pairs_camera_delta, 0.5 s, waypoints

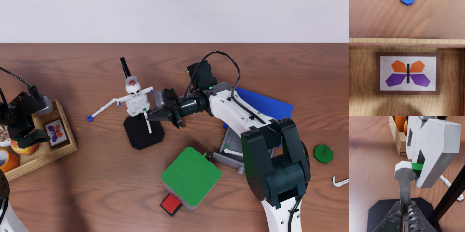R -67 2 779, -94 30 18, -24 -93 29, 7. L -384 23 799, 40 23 89, 46 79 -41, 96. Camera 803, -1 -44 -90

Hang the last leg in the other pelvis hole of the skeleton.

R: position x=+0 y=+1 z=+1 rotation rx=+0.2 ry=-0.1 rz=+0.0 grip=+23 | L: position x=+0 y=+0 z=+0 grip=+1
